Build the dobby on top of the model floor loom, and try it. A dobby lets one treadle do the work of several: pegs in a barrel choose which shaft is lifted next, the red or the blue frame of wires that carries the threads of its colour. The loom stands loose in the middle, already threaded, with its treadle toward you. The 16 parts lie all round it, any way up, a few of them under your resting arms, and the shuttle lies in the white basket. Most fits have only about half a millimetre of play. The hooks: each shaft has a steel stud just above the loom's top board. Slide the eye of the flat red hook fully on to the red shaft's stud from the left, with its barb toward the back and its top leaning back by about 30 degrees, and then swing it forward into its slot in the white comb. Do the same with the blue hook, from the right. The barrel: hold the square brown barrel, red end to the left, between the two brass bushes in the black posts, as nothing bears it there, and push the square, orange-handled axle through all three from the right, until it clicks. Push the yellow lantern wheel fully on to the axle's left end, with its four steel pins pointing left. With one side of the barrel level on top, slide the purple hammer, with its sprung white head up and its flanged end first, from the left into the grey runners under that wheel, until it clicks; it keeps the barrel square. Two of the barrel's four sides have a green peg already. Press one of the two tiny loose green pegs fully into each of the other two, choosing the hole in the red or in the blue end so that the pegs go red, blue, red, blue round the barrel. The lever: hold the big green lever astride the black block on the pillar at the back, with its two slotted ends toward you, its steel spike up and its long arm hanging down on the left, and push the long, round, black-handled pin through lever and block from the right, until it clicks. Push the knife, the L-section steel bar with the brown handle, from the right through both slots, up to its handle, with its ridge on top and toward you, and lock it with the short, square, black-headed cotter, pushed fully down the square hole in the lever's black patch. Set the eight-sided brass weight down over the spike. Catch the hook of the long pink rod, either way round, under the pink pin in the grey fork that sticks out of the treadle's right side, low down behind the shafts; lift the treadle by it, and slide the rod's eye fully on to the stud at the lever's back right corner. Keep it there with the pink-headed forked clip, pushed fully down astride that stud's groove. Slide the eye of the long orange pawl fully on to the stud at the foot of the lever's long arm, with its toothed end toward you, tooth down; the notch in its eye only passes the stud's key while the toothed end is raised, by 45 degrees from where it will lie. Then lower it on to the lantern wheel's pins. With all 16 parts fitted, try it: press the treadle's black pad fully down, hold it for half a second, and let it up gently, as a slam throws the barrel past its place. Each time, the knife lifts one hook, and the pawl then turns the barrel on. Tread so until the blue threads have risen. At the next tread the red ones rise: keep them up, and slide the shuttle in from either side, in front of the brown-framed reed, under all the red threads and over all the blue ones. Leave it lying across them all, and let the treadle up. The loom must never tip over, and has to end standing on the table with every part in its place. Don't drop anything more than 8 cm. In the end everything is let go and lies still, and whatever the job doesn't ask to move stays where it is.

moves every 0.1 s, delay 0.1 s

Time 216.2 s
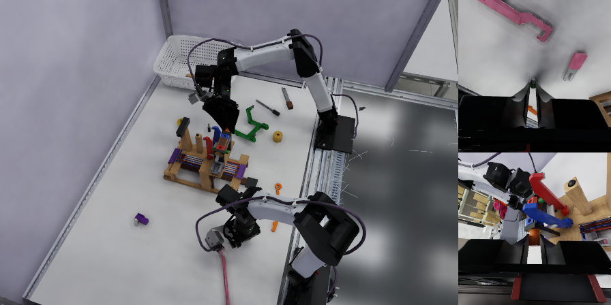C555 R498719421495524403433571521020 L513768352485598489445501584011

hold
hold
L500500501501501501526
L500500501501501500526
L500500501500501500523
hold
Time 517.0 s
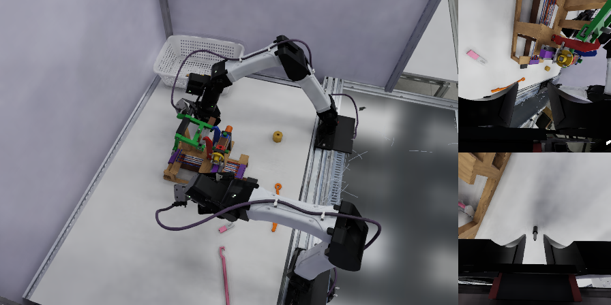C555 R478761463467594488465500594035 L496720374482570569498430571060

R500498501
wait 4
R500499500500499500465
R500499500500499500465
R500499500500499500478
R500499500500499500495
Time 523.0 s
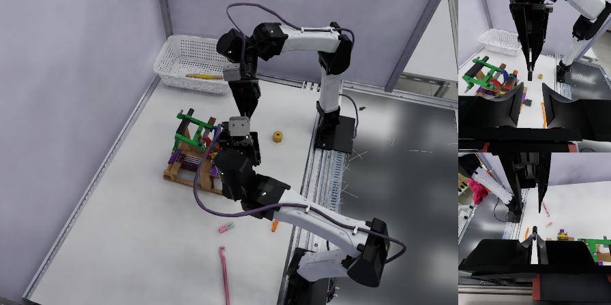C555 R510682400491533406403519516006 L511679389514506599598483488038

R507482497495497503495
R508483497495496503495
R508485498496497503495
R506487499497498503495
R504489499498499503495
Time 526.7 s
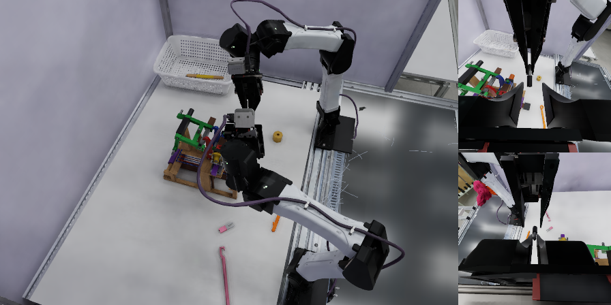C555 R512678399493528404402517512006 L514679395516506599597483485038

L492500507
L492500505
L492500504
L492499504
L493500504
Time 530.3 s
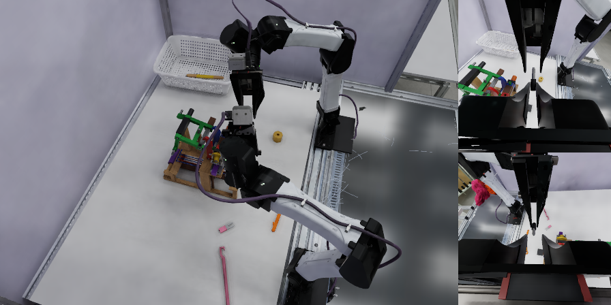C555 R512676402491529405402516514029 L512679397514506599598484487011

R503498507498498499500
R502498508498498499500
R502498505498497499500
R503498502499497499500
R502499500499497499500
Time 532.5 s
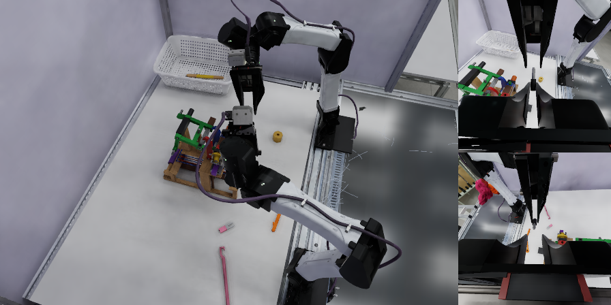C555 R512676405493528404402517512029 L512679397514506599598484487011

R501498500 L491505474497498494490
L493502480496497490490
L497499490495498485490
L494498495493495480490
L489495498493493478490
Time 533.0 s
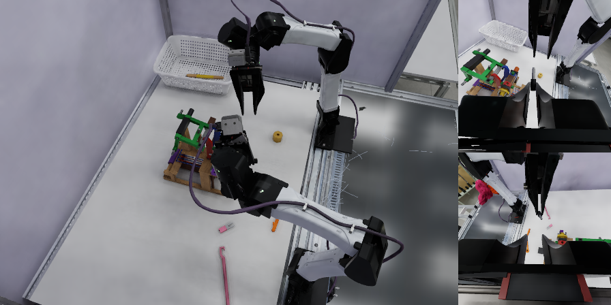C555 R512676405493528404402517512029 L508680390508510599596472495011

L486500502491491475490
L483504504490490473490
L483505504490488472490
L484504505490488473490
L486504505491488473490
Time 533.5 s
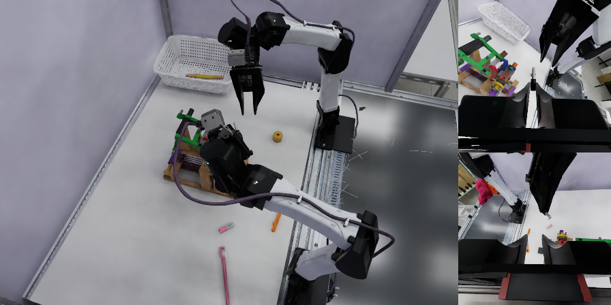C555 R512676405493528404402517512029 L504679391502517598585447508011

L486503506491488474490
L487504507491488473490
L488504507491489473490
L489504508491489474490
L490505507491489474490
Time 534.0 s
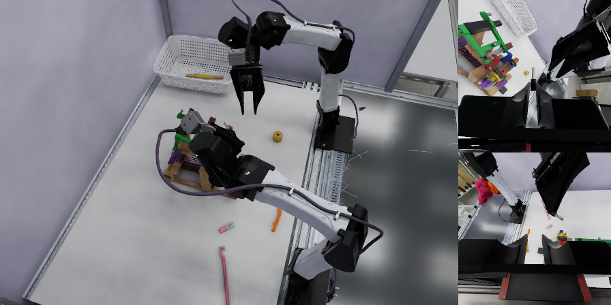C555 R512676405493528404402517512029 L499679393494528596563426525011

L491505507491488474490
L491505507491488474490
L491505507492488474490
L491506507492488474490
L492507506492488474490
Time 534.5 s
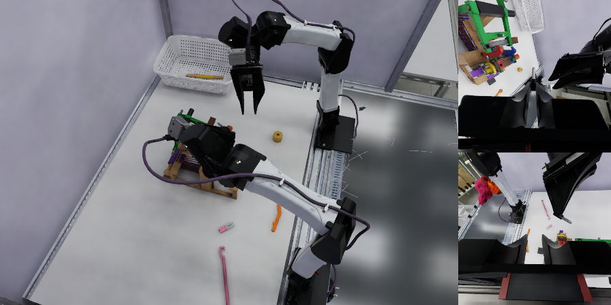C555 R512676405493528404402516512029 L495680395490539591534415540011

L492507506492487474490
L492506506492487474490
L493506506493487474490
L493506506493487475490
L493507506493487475490
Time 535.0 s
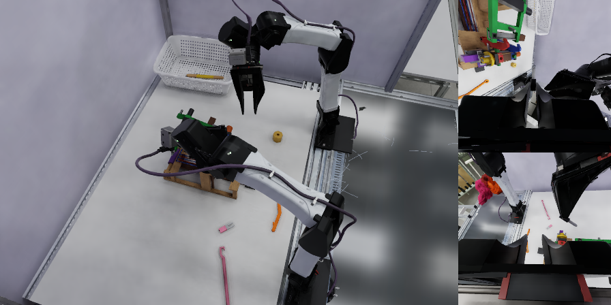C555 R512676405493528404402516512029 L492682397490550586501414551011

L493507506493486475490
L493507506493486475490
L493508506493486475490
L493508506493486475490
L493509506493485475490
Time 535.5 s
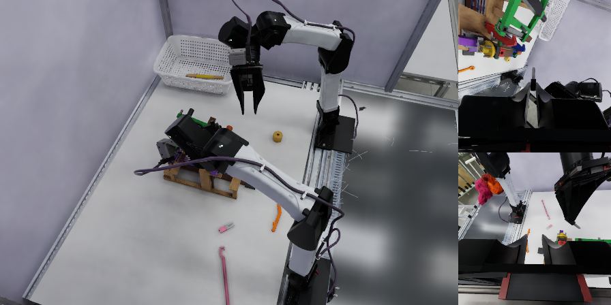C555 R512676405493528404402517512029 L489683399491559580469422554011

L494510505494485474490
L494510505494484475490
L493510505494484475490
L492511505494484475490
L492512506494484475490
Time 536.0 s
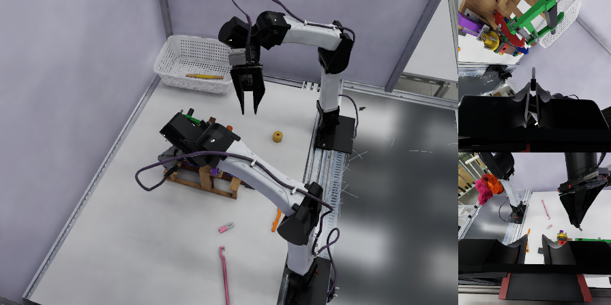C555 R512676405493528404402517512029 L486686400493567574439438550011

L491515505494484475490
L491516505495483475490
L490520505495483476490
L488523505496482476490
L489527504496487481490
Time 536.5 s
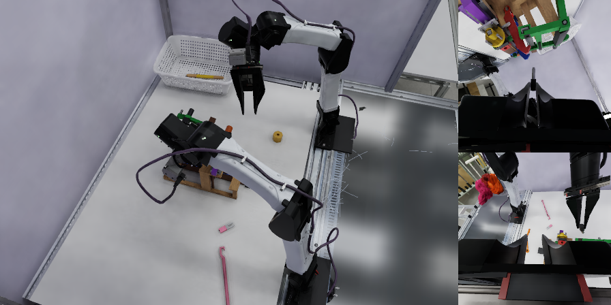C555 R512676405493528404402517512029 L482690402497572570417460538011

L491531503497491485490
L491530503498494490490
L492525504499496494490
L493516504500498497490
L494511503
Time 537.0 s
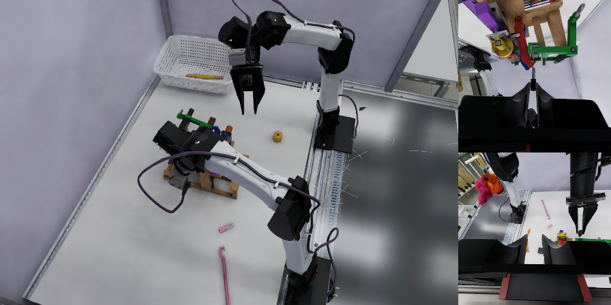C555 R512676405493528404402517512029 L481698402501574567408474530011

L494511502
L495514502
L496514502
L496513502
L496510501
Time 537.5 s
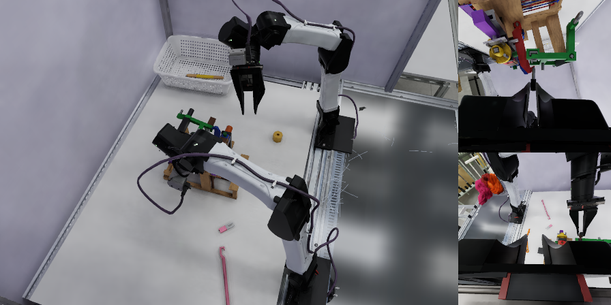C555 R512676405493528404402517512029 L479701403501574567408474530011

L497507501
L498505500
L498505500
L498505500
L498506500
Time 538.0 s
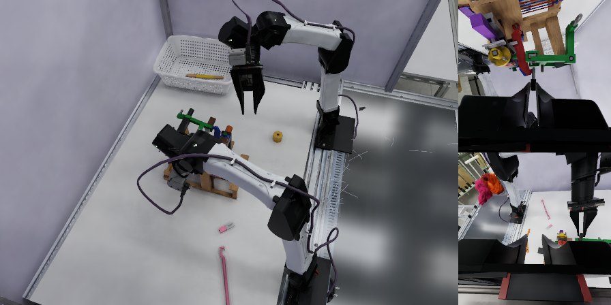C555 R512676405493528404402517512029 L479702403501574567408474530011

L499506500
L499505500
L499503500
L499502500
L499501500
hold
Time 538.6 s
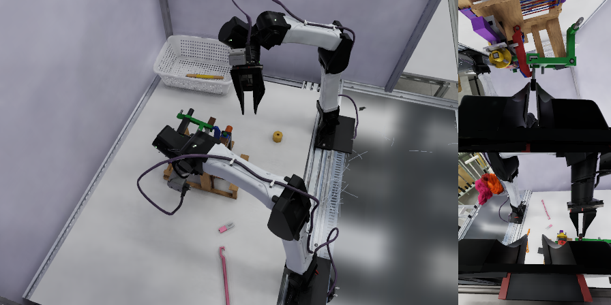C555 R512676405493528404402517512029 L479703403501574567408474530011

hold
hold
hold
hold
hold
L499491500
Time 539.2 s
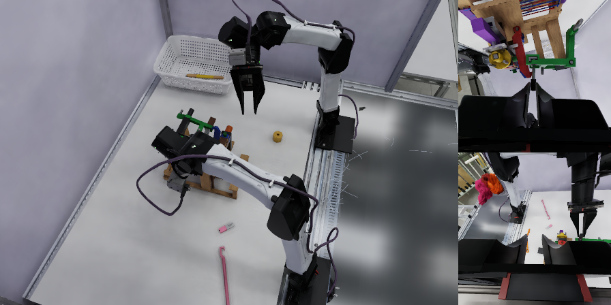C555 R512676405493528404402517512029 L479703403501574567408475530011

L498482500
L496479494494501504490
L496479486489502508490
L500496476482503511490
L502516468477504513490
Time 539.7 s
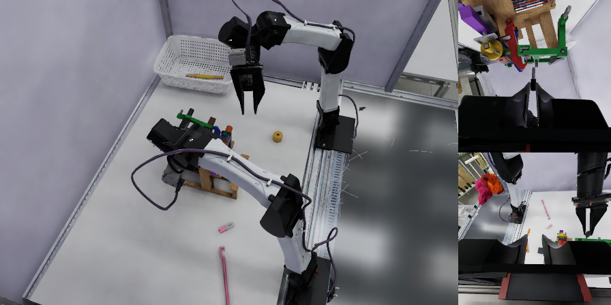C555 R512676405493528404402517512029 L476697404499575566409471531011

L503533463473505513490
L502538462472506514490
L502537460471507515490
L503532459472508517490
L503526459473509519490
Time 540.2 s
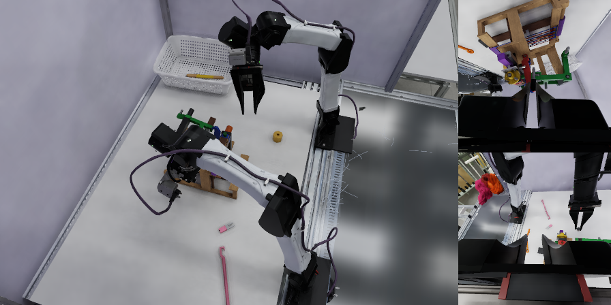C555 R512676405493528404402517512029 L475711394494590543414474544011

L503522459474510520490
L500519461475511521490
L499519464475511521490
L498520465475512521490
L496519465475512522490
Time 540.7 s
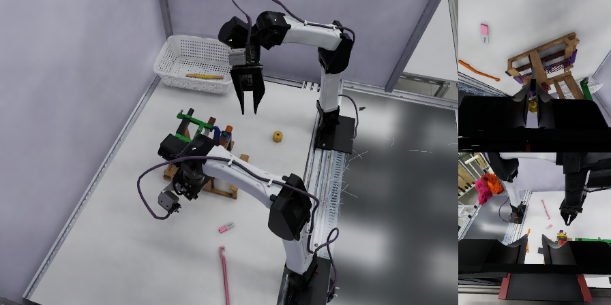C555 R512676405493528404402517512029 L477726380486598516422479559011

L494517465475512522490
L493515465475511523490
L491513466475511523490
L491513466474511524490
L489511467475511525490
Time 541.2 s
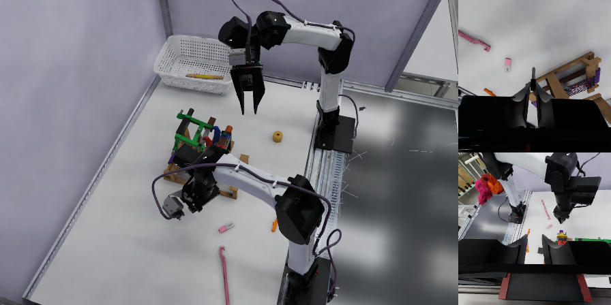C555 R512676405493528404402517512029 L479739369472596493433486573011

L488510468475510525490
L487508470476510526490
L485507471476509527490
L486509474477509527490
L486508477480507527490
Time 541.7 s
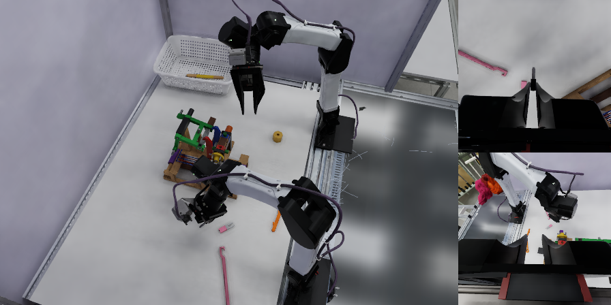C555 R512676405493528404402517512029 L481752358454585474445497584011

L485501484484506524490
L484497489489504521490
L483492494493502519490
L486493494494501516490
L489493494494501513490
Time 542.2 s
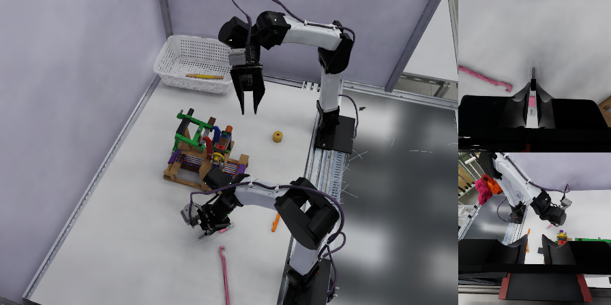C555 R512676405493528404402517512029 L480761353441574467451500587011

L491493496494501511490
L492494496494501510490
L494496496494501509490
L495498495493500507490
L495499495493500507490
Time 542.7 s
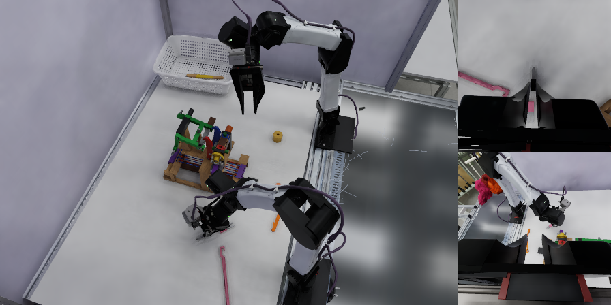C555 R512676405493528404402517512029 L479763353437571468452497588011

L495499495493500506490
L496497494493500506490
L497494494493500506490
L497493494493500506490
L497493494493500506490
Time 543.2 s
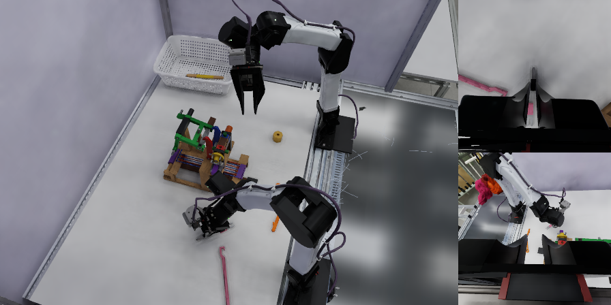C555 R512676405493528404402517512029 L479765353436570468452496588011

L497493493493500505490
L497492493493500505490
L498493494493500505490
L498494494494500504490
L498495495496499503490
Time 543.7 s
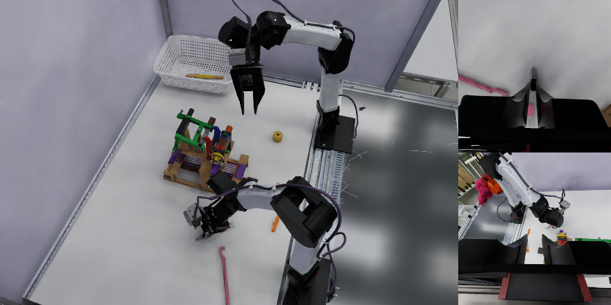C555 R512676405493528404402517512029 L479764353434567466453498588011

L498496496498499502490
L498498498
hold
hold
hold
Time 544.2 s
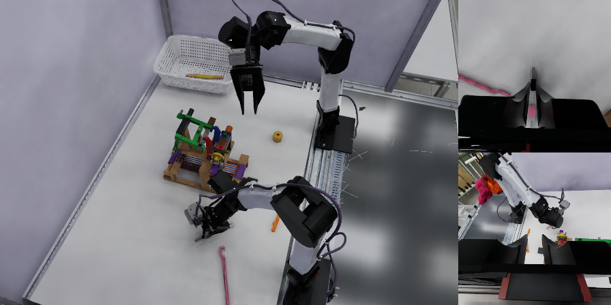C555 R512676405493528404402517512029 L478763352433564464452500588011

hold
L500501501
L500503501
L500505501
L501507500
L501509500
L501510500
L501510501
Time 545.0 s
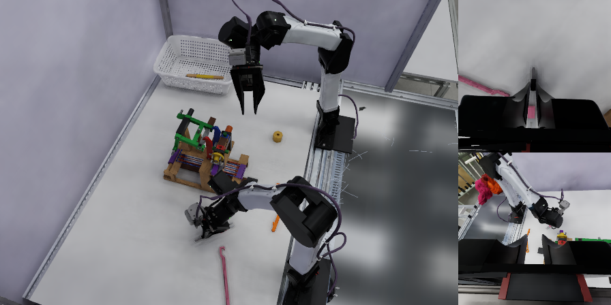C555 R512676405493528404402517512029 L478764352432564464452499588011

L501511500
L501509500
L501507500
L502505501
L502504500
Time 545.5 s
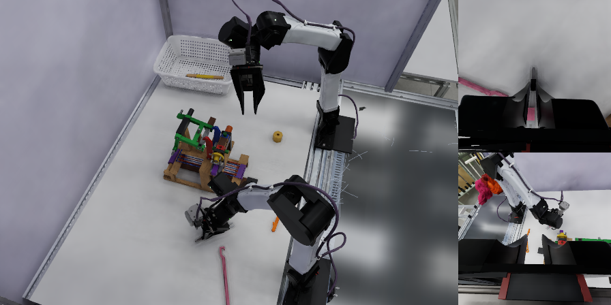C555 R512676405493528404402517512029 L478766352432564464453499588011

L502504500
L501504499
L501504500
L502504500
L501502500
L501502500
L501502500
L501502501
L501502500
L501502500
L501502500
L500500500
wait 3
L500500500500500500514
L500500500500500500508
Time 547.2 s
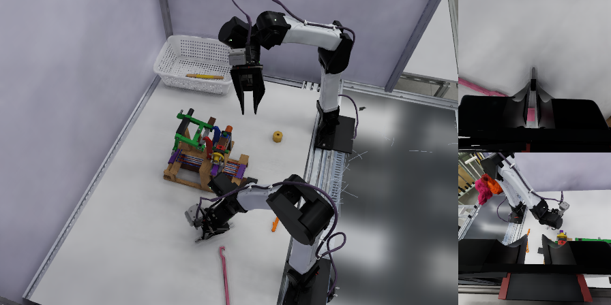C555 R512676405493528404402517512029 L478766352432564464453499588011

L500500500500500500507
hold
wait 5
L496494498
L492489495
L492489496
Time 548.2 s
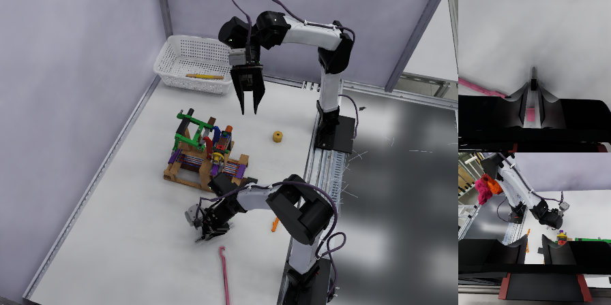C555 R512676405493528404402517512029 L478766352432564464453500588019

L493490497
L495490501
L495490502
L495490502
L495490502
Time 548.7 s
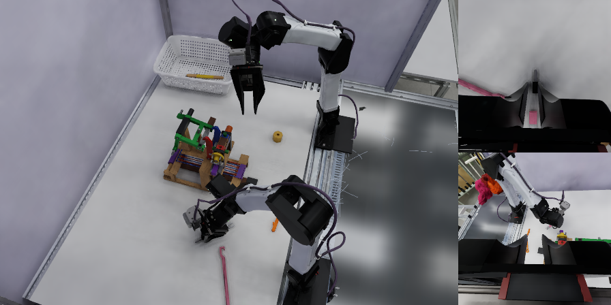C555 R512676405493528404402517512029 L477766350433565463453501588019

L496490502
L496490503
L496492503
L497496502
hold
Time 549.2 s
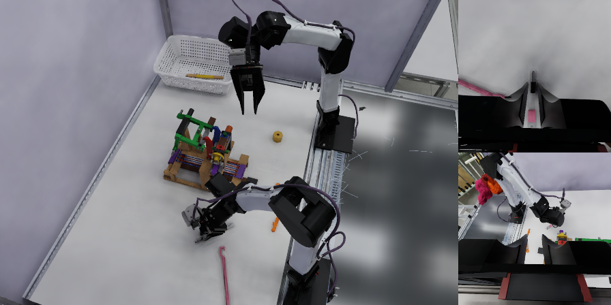C555 R512676405493528404402517512029 L476764351432564464453499588019

hold
L496496498
L493491495
L492478500497505498500
L493467507495511495500
L500462514492518492522
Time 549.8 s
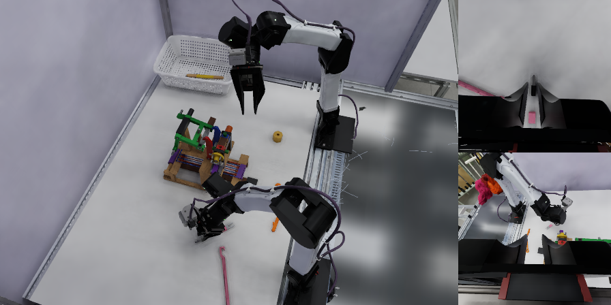C555 R512676405493528404402517512029 L474760350432564464454501589019

L507465515490521490522
L515472512486524487516
L520477511485525486500
L521478512484526486500
L521477510484526487500
